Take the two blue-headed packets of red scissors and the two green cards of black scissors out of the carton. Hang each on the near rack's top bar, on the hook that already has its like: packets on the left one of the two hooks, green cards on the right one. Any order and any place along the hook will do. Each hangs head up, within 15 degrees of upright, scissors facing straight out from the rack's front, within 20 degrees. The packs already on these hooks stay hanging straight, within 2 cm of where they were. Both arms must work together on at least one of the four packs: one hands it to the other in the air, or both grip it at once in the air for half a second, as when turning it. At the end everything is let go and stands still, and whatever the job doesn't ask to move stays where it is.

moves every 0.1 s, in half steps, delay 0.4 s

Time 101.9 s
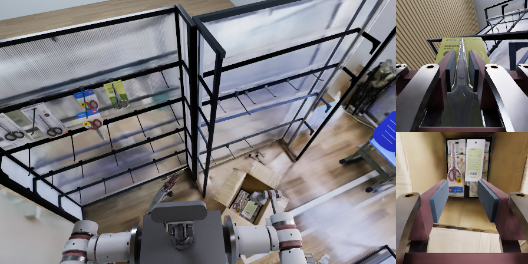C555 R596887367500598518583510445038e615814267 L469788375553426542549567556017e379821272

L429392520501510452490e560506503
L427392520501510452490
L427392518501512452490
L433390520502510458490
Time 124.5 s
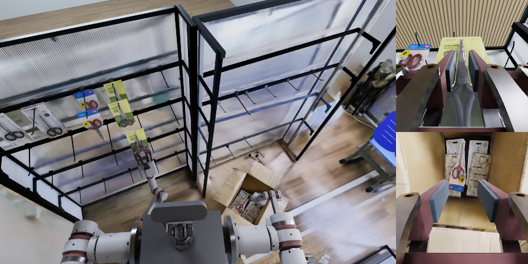C555 R596887366500598518582510444038e617813266 L429724389486409539592502539017e411821278

L490476507
L496492500e489500511
Le488500507
hold
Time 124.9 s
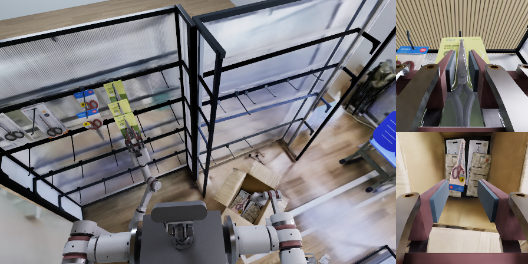C555 R596887366500598518582510444038e617813266 L422707396484409539592500539017e411819289

hold
hold
L502482492502498502490
L505464482504496502490
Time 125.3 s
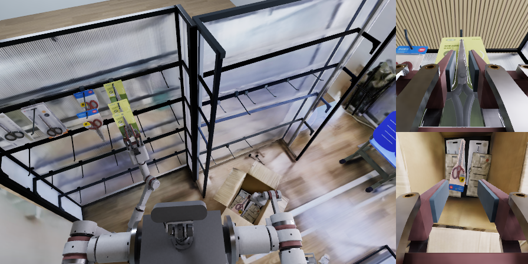C555 R596887366500598518582510444038e617813266 L421705397484409539592500539017e411819291

L503454488
L500450496502498502490e500494528
L496460498e488496527
L498472500
L500488500
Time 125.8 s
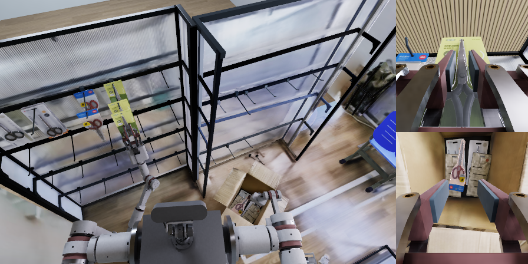C555 R596887366500598518582510444038e617813266 L421700395484408537591501541017e411819292

hold
hold
hold
L500502506
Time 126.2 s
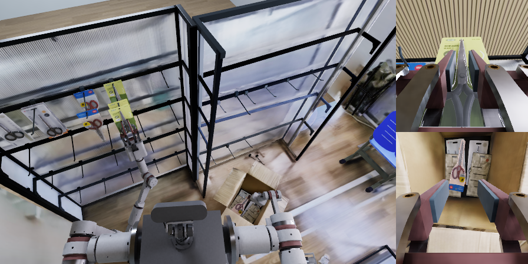C555 R596887366500598518582510444038e617813266 L421693395485408536591501541017e412818296

L497506510
L497510514
L495512516
L495512516e467500516
L493514514e461500516
L497508510
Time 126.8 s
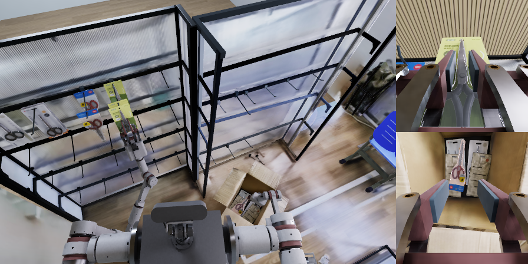C555 R596887366500598518582510444038e617813266 L421693396485408536591501541017e411818297

L498506508
L500504504
hold
Le490500503
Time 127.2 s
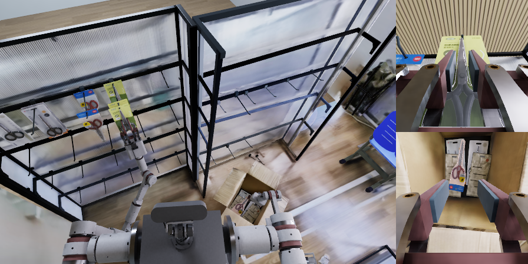C555 R596887366500598518582510444038e617813266 L420696399485408536591501541017e406818300

Le490500503
hold
hold
hold
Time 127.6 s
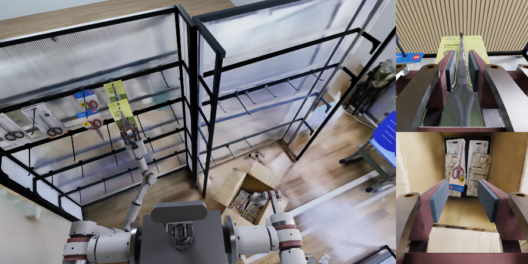C555 R596887366500598518582510444038e617813266 L419697400484408536591501541017e405818300

hold
L496504508496500498490
L491508516494500496490
L489506521
L489504523
L493502514e477498517
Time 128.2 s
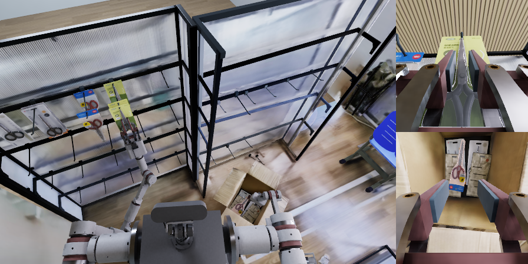C555 R596887366500598518582510444038e617813266 L419697400484408537591501541017e405818301

L498500504e481500509
hold
hold
hold
